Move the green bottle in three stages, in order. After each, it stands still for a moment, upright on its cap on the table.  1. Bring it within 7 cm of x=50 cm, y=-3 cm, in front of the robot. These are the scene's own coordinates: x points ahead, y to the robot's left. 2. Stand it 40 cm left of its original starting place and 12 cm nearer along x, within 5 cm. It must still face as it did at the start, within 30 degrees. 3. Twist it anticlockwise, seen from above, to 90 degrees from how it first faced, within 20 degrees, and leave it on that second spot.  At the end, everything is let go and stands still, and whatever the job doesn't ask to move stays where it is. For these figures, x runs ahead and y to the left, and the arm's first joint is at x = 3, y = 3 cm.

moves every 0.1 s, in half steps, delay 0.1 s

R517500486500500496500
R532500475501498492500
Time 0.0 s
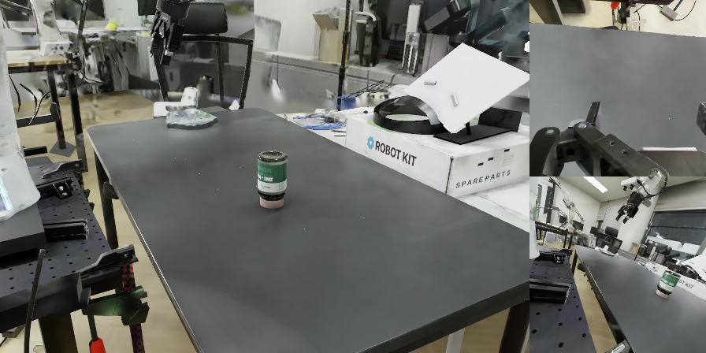C522 R435535537465594499453483586088e380425459

R556502457501498488500
R573502443501498486500
R566500448503498488500
R567502444503496488500
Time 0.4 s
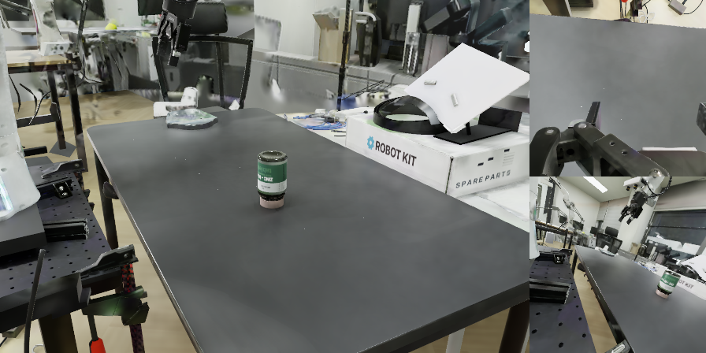C522 R442535532469595499452486587088e380425458

R569502444503496488500
R575504439503496486500
R579506435503496486500
R580508433503496486500
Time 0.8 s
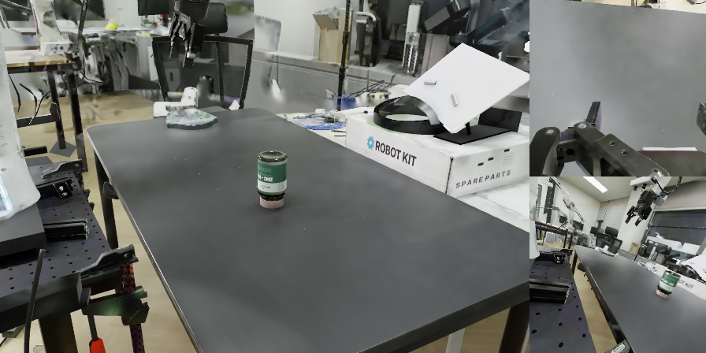C522 R452536524474596499451488586088e381425457

R579510435501496488500
R581512437501496488500
R581516439501496488500
R583516441501494488500
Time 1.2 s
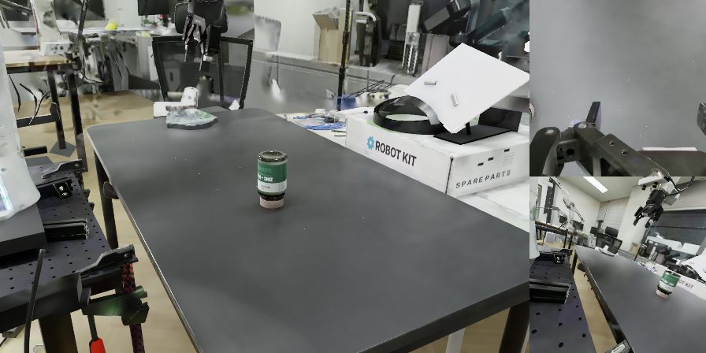C522 R463537515479598499450490586088e382425456

R585518440501494488500
R587520440501494488500
R589520442501496488500
R591522442501496488500
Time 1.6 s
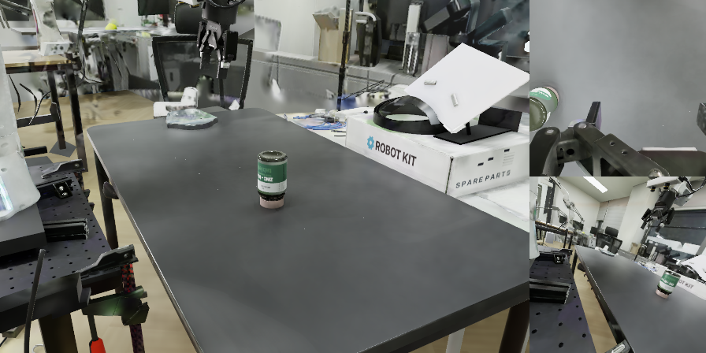C522 R474539505484599499449492586088e386425456

R591524444501496488500
R589526444501494488500
R589532444501494488500
R588536444499494488500
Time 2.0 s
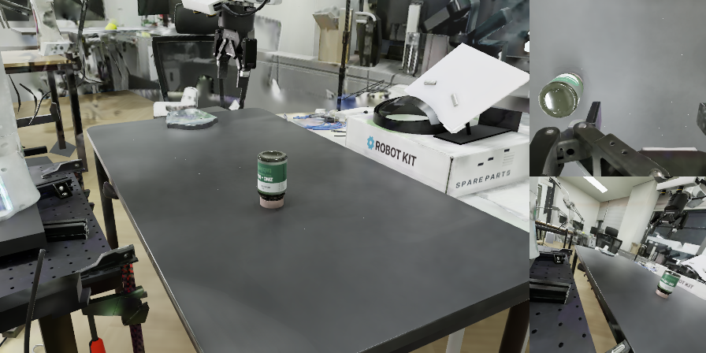C522 R485543497489599500448494585088e390426457

R588538444499494488500
R586546446499494488500
R582550449499494488500
R576550453499496490500
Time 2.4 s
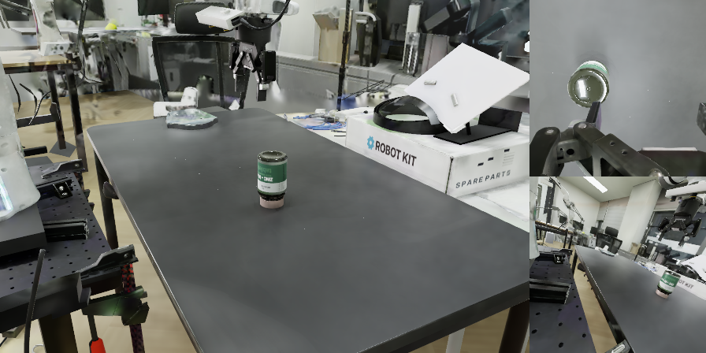C522 R496549489494600500447497585088e397428458

R561540465499496492500
R552536473499496492500
R544532480501496494500
R541528482501496494500
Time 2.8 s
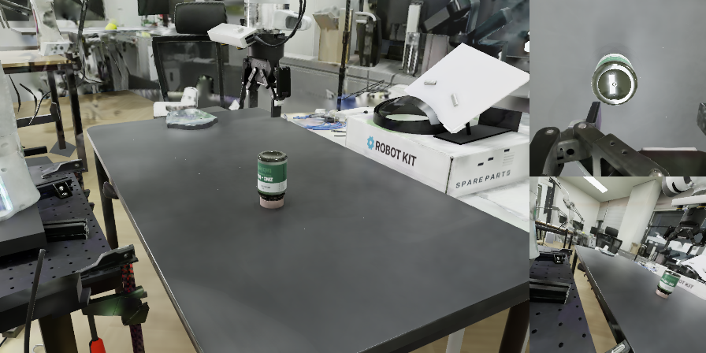C522 R503556483497600499446499584088e403430460

R537526485502496496500
R533522487
R528514494
R524512496
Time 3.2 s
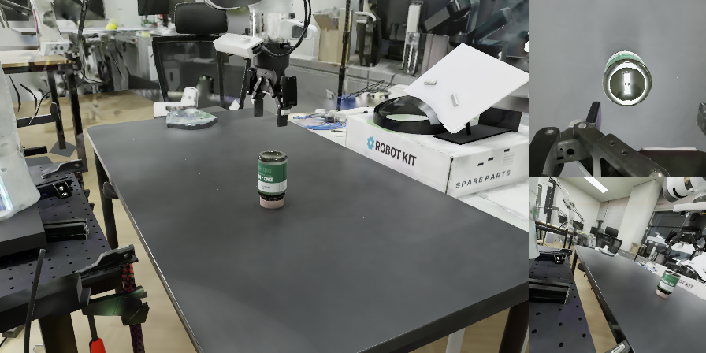C522 R505560481498600499446500584088e407432461

R524512496
R524514496
R524516494
R524514494
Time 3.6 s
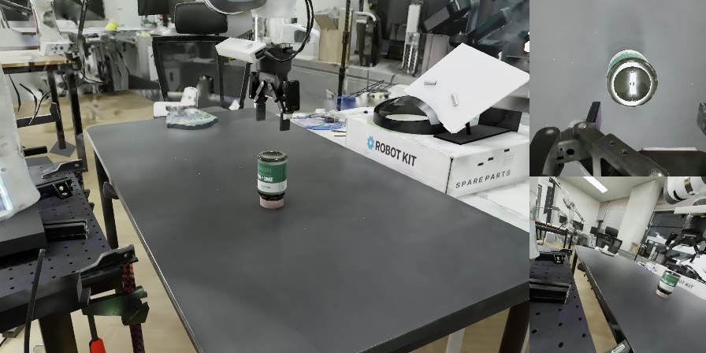C522 R507562480498600499445500584088e408433461

R520510496
R518504498
R516500501
R516498501
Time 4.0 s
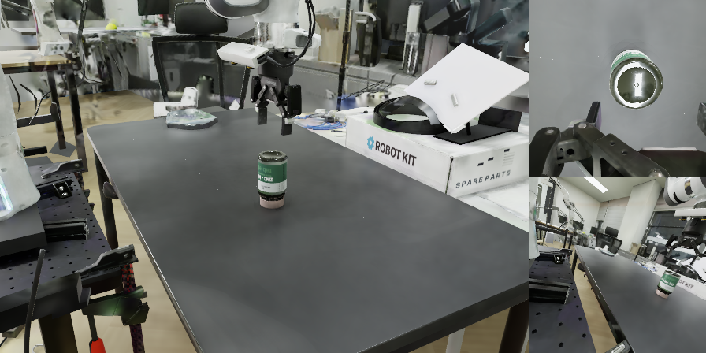C522 R507563479498600499445500584088e410434462

R516498501
R512500499
R508502499
R504502500
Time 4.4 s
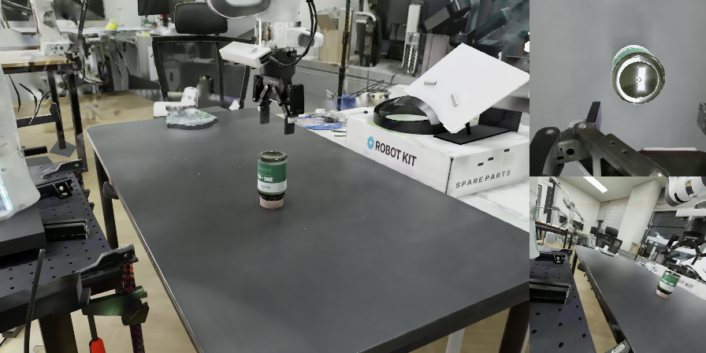C522 R509563480499600500445500584088e410434462

hold
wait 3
R491512493
R485526485
R483552485
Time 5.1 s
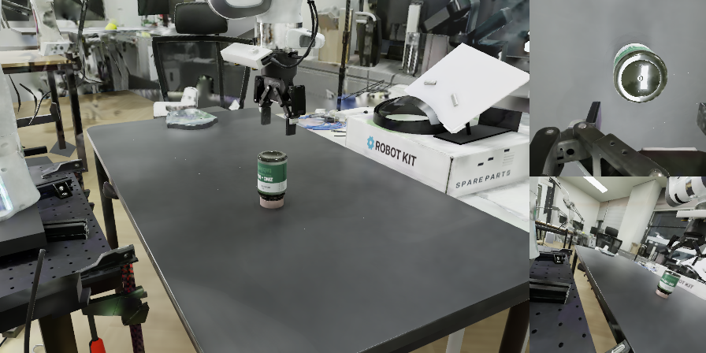C522 R510564479499600500445500583088e411434462

R483570485
R483570489
R488564495
R490552499
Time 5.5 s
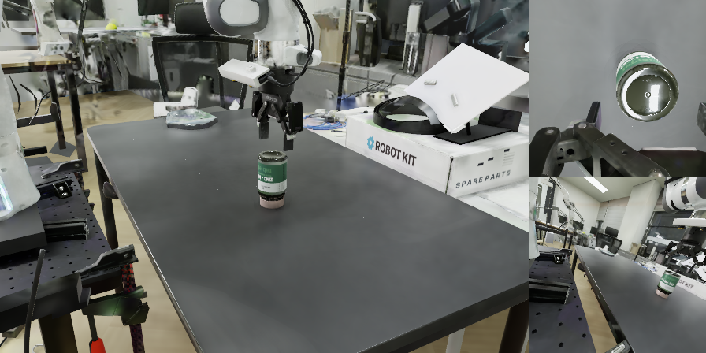C522 R508572477499600500445500584088e414436463

R492542501
R492532503
R492526503
R492516505
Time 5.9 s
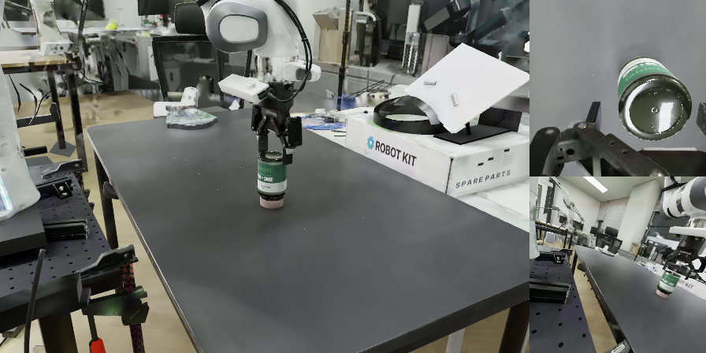C522 R508579477499600500445500584088e418439464

R492516505
R492516505
R492518503
R492520503
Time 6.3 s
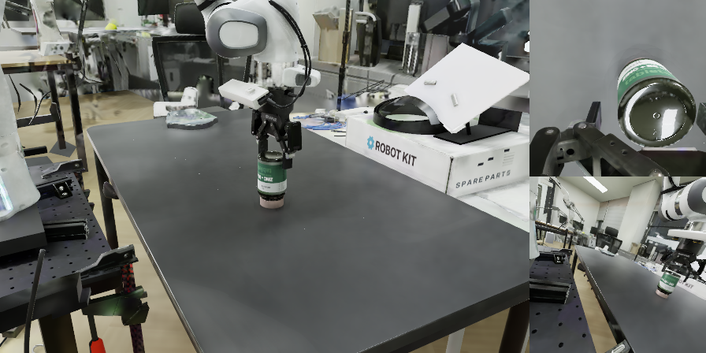C522 R508581477499600500445500584088e419440465

R492516503
R492510503
R492504505
R494500505
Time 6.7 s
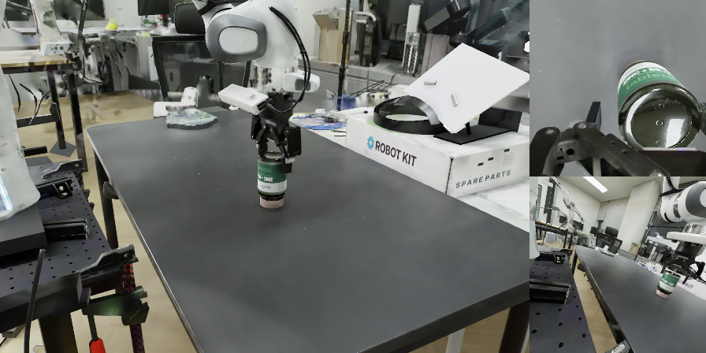C522 R508583477499600499445500584088e420441465

R494500505
R494500503
R494500501
R494498499
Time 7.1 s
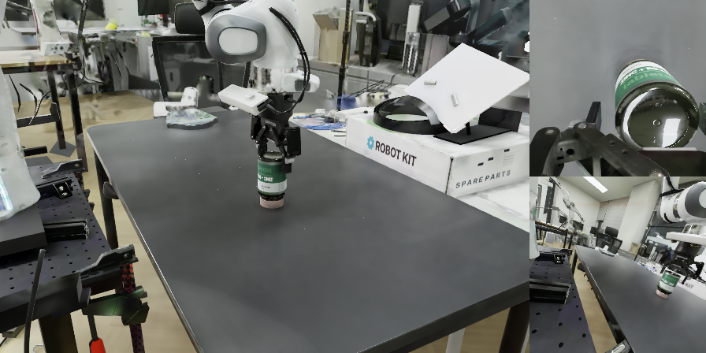C522 R508584478499600500445500583088e421441465

R496498498
R498496498
R498496500
R498496500
R498496500
R498496500
R498496500
R498496500
R498496500
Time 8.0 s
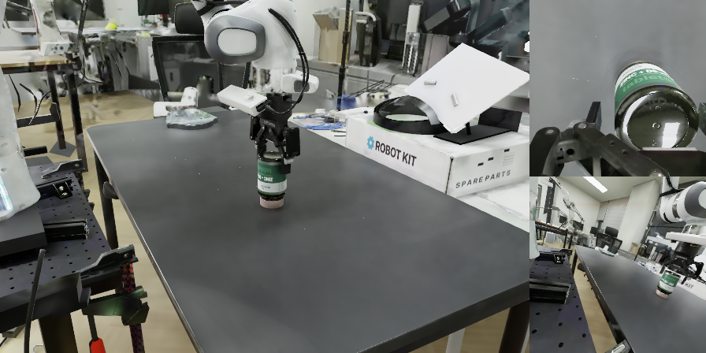C522 R507584477499600500445500583088e420441465

hold
hold
hold
hold
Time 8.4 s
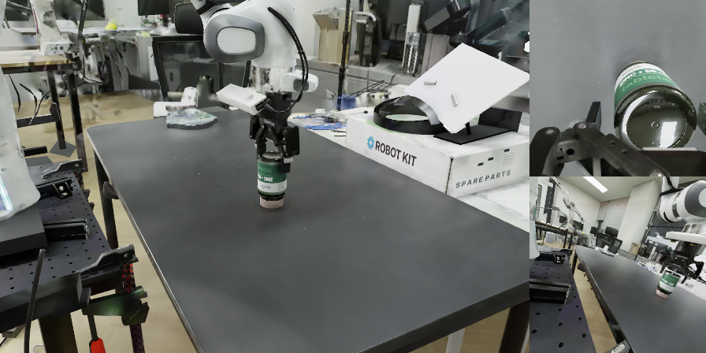C522 R507583477499600500445500583088e420440464

hold
R500502500500500500460
R500500500500500500460
R500500500500500500460
R500500500500500500460
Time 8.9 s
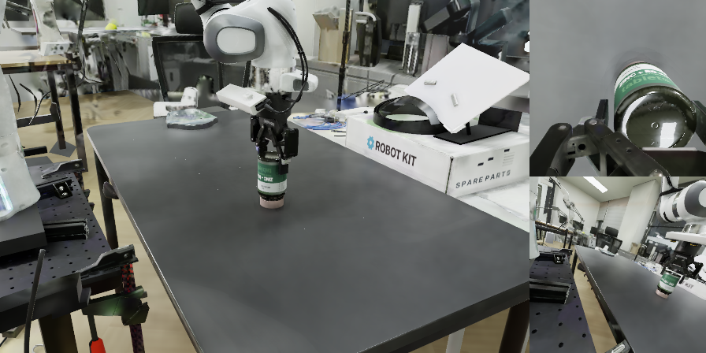C522 R507583477499600500445499583071e420440464

R500500500500500500460
R500502500500500500460
R500502500500500500460
R500502500500500500460
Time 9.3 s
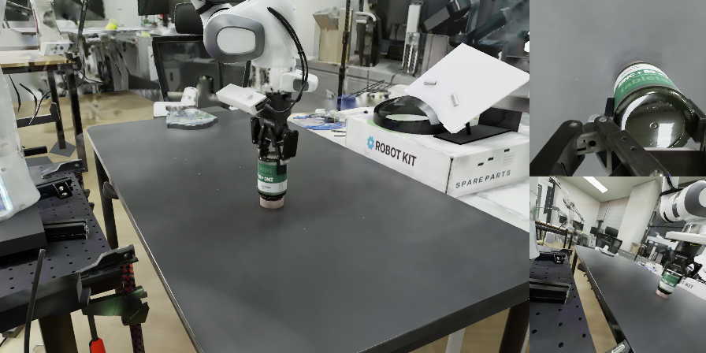C522 R507583477499600500445499583064e420440464

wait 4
R498490502
R496478504
R481466518
R467454531
R444454549
R427458561
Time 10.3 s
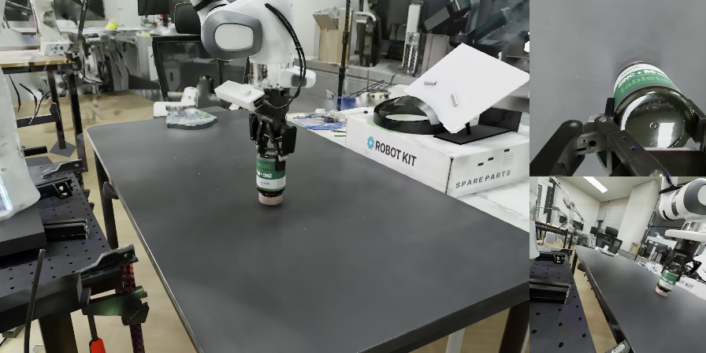C522 R506581479500600501444499583063e418439464

R429466556
R424476555
R426482553496506500490
R434488546496506498490
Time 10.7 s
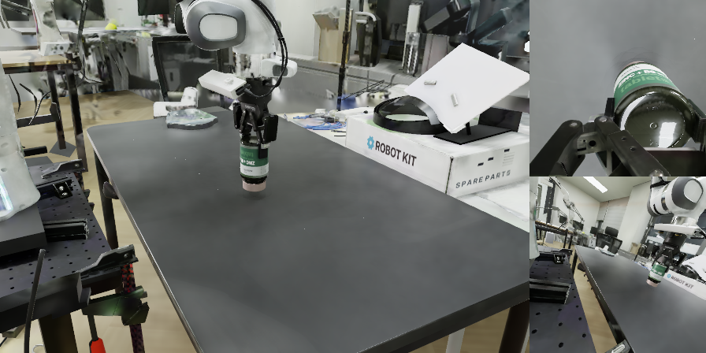C522 R496578489499600502443498582063e411435465

R440494547496504496490
R447498543496504496490
R455500538496504496490
R466500529496506496490
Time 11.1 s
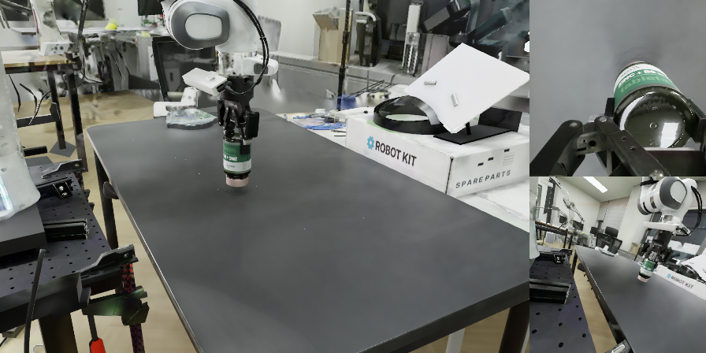C522 R486578496498600501443498582063e407433466

R478504522498506496490
R485506515498506496490
R489508513498504496490
R493508513498504496490
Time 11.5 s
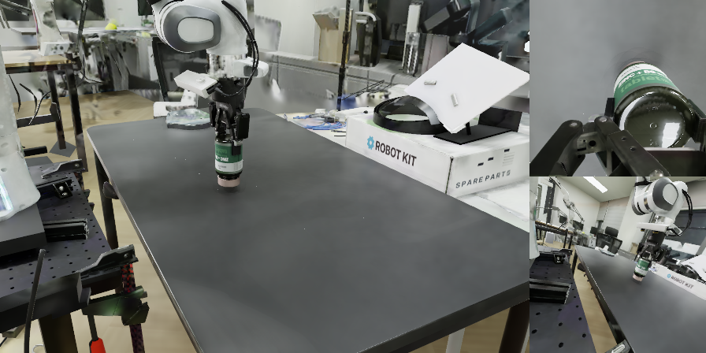C522 R481580499498600501443498582063e406433467

R495508514498504496490
R499506514498506498490
R501510512498506498490
R505514510498506498490
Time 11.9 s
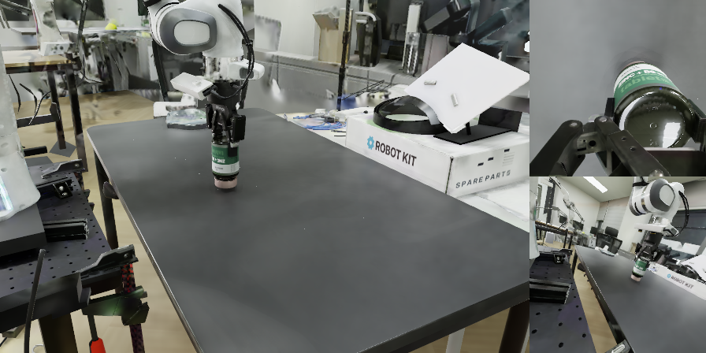C522 R480581500499600501443498582063e406433467

R507516507498506498490
R509514509498504498490
R509510509498504498490
R509508509498504498490
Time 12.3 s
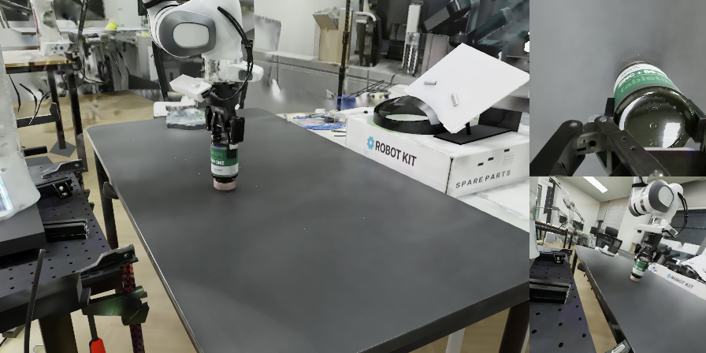C522 R479583500499600501443498582063e406433468

R511504509498506498490
R511504509498506496490
R511504509
R508504505
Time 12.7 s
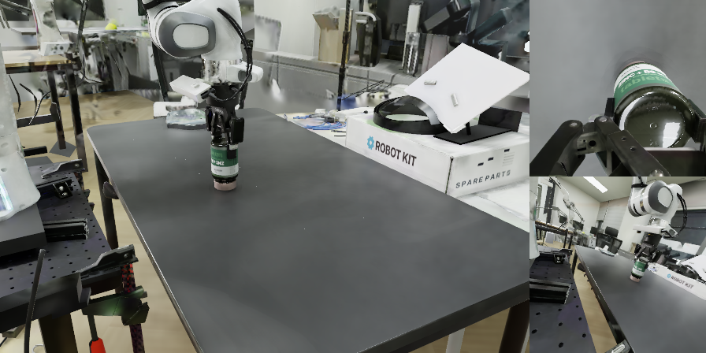C522 R479583501499600501445499583063e406433468

R508502501
R508502497
R508500495
R504500498
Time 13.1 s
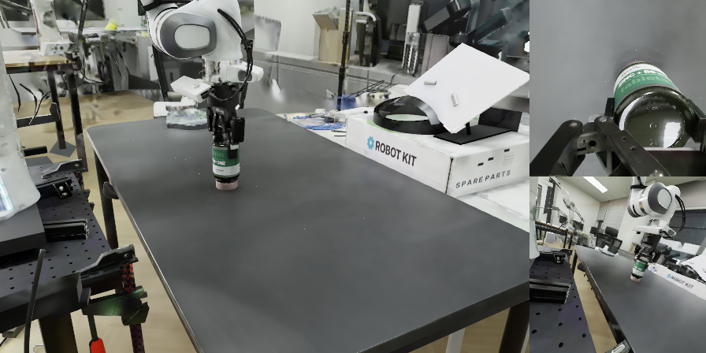C522 R480583502500600500445500584063e407434469

hold
hold
hold
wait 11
R498500498500500502517
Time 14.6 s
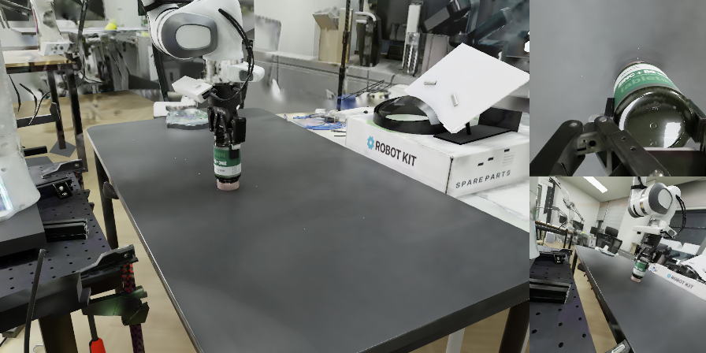C522 R481583501501600500445500584063e407434469

R498500498500500502517
R498500498500500502517
R498500500500500502511
hold
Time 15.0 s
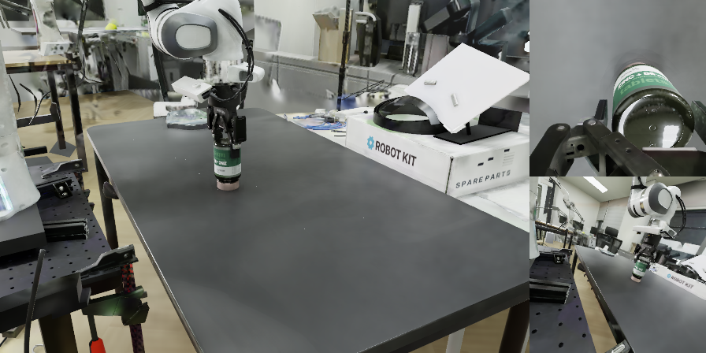C522 R480583501500600500445500584079e407434469

hold
hold
hold
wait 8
R500500498500498500460
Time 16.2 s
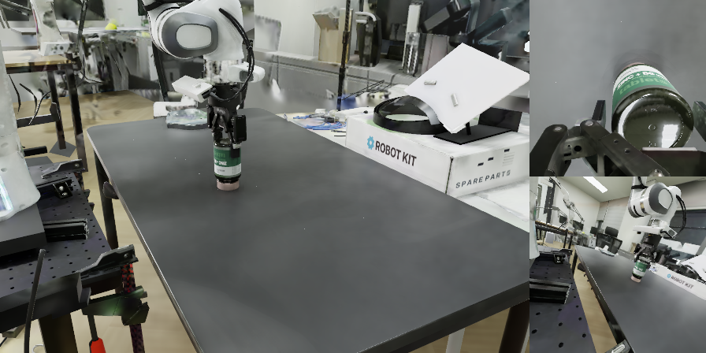C522 R480583501500600500446500584080e407434469

R500500498500498500460
R500500498500498500460
R500500498500498500460
R500500498500498500460
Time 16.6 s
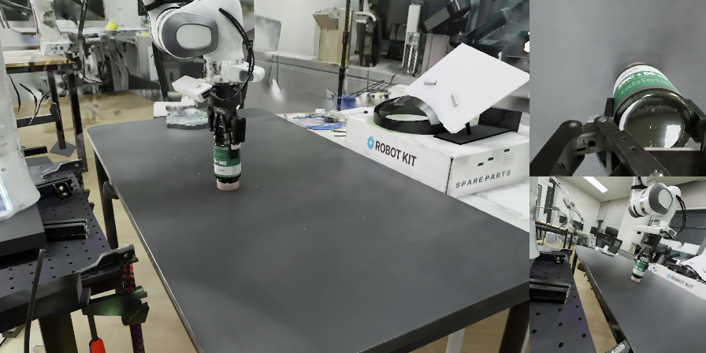C522 R480583501499600500446500584064e407434469

R500500498500498500460
R500500498500500500460
hold
hold
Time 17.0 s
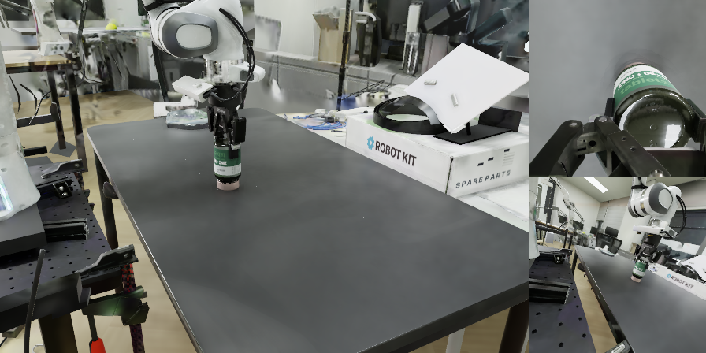C522 R480583501499600500445500583063e407434469

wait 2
R496488502
R490476505
R470466523
R449456541
R431456558
R415458566
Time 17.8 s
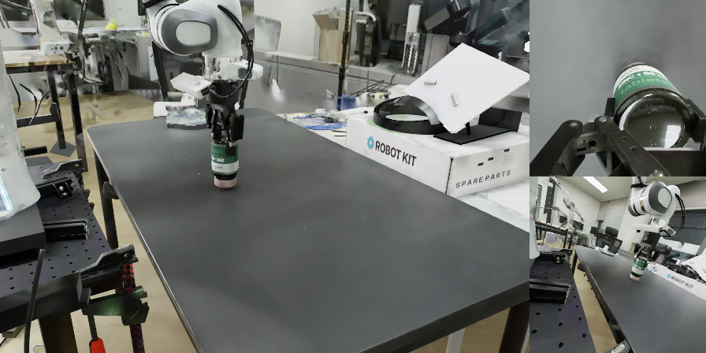C522 R478582504498600500444499583063e405433469

R407464564
R407470560
R409474556
R411476556498504496490
